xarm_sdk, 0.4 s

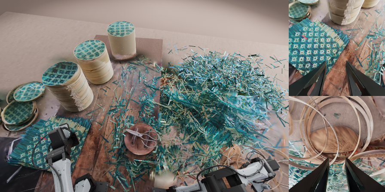R 155 -623 133, 3 -10 -99, -66 74 -10, 39. L 218 367 256, 54 33 -78, 53 -85 1, 47. Camera -28 -87 1111, 56 6 -82, 11 -99 0
right.set_servo_cartesian([154.7, -623.3, 133.2, -174.4, -2.5, -138.5])
right.set_gripper_position(338)
left.set_servo_cartesian([218.1, 367.3, 256.2, 179.5, -39.2, 32.1])
left.set_gripper_position(407)

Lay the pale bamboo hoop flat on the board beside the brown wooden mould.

right.set_servo_cartesian([151.4, -622.8, 115.8, -176.6, -2.8, -139.7])
right.set_gripper_position(328)
left.set_servo_cartesian([218.1, 367.3, 256.1, 179.5, -39.2, 32.1])
left.set_gripper_position(400)
